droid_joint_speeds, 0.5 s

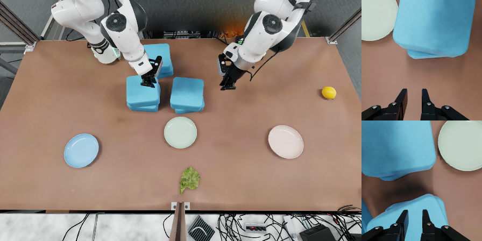R joints 24 -3 20 -134 10 138 -37, 365 -136 231, 4 17 -99, 97 -26 0, 24. L joints -26 -12 -9 -143 -16 140 63, 385 231 233, 2 -22 -98, -100 -7 0, 24. Camera 823 19 936, -33 -1 -94, 0 100 -1

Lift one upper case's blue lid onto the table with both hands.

[0.04, 0.10, 0.04, 0.03, -0.02, 0.08, -0.04, 0.73, -0.04, 0.12, -0.01, 0.05, -0.05, 0.04, 0.16, 0.74]
